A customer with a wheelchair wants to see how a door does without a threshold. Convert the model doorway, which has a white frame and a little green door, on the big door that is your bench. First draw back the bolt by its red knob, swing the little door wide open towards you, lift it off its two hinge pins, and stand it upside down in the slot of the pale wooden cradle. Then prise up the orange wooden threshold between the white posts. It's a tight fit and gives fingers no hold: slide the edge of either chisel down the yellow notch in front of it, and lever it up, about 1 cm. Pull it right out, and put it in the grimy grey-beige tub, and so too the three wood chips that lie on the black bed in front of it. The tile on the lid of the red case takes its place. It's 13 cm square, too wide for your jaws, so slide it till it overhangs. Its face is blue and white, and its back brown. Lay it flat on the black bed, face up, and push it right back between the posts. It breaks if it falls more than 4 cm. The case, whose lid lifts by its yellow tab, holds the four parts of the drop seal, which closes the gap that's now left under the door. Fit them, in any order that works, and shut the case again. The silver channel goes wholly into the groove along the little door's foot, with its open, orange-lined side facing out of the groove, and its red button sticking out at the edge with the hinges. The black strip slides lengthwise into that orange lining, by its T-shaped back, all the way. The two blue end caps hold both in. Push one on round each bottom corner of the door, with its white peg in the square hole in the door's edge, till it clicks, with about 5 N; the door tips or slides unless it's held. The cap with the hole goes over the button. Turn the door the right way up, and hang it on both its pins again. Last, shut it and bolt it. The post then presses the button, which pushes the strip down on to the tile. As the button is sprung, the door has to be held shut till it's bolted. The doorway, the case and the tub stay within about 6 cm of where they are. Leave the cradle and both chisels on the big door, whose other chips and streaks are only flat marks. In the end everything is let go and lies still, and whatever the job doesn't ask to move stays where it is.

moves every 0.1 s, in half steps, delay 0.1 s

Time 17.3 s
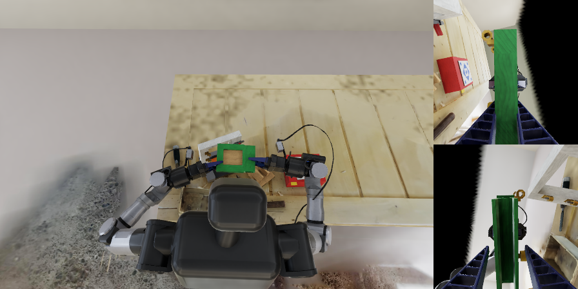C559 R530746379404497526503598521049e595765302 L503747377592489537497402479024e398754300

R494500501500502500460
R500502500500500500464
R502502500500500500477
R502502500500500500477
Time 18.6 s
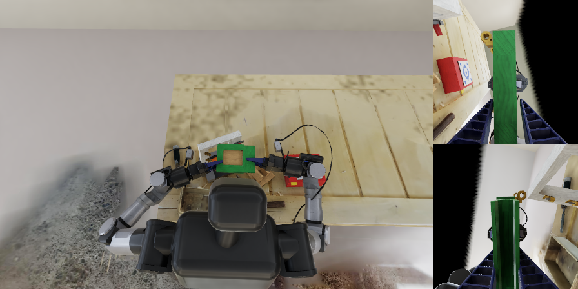C559 R529746379404497526503598521024e594765303 L503747377592489537497402479037e398754300

hold
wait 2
L478504492
L458506484
L445510480
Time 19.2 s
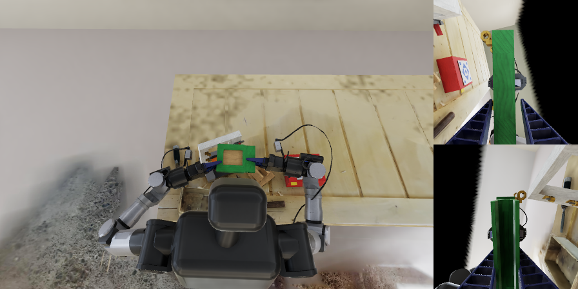C559 R529746379404497527503598521024e594765303 L500747375592488537496402478038e397754297

L445508478
L454508483
L465508488
L480506494
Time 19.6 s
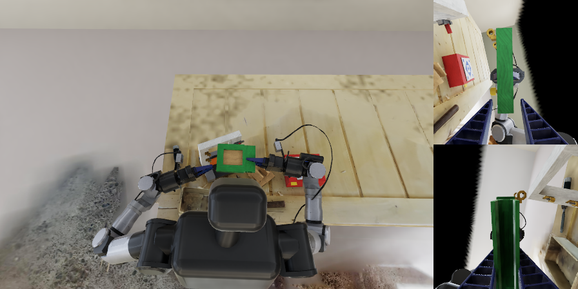C559 R529746379404497527503598521024e594765303 L491748372592488536496402478038e395753290

L492504500
hold
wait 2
R509508504504496481490
R520516510507490462490
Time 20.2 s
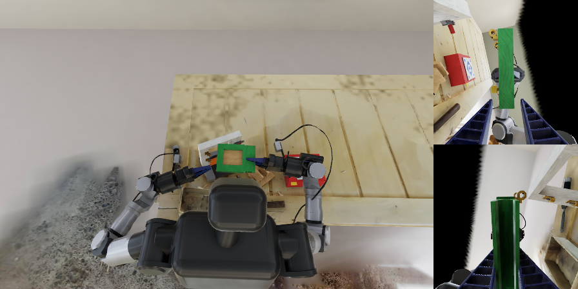C559 R530747379403502526508597522024e596762305 L490749371592489537497402479038e395752289

R532518516511484443490
R538522519511482433490
R543520522513482430490
R543522522512482428490
